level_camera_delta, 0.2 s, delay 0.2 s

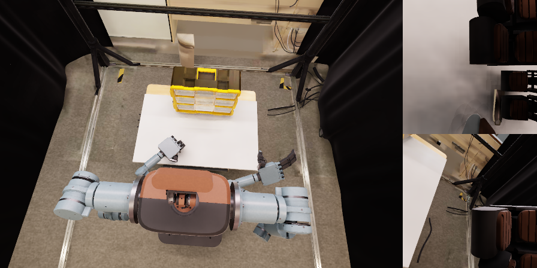R 397 1093 278, 5 63 77, -100 0 6, 145, tips -79 -43 124, -125 -204 91, -101 -217 86, -14 -82 62, 5 -92 53. L -131 1308 360, -11 99 0, 41 5 91, 22, tips -71 82 101, -71 112 107, -48 122 106, -12 82 60, 8 92 53. Camera 1327, 2 94 34, 100 -2 0

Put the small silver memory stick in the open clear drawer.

R500500500t500500500l500500500 L499502497496496500502t500500500i500500500m500500500r500500501l500500500
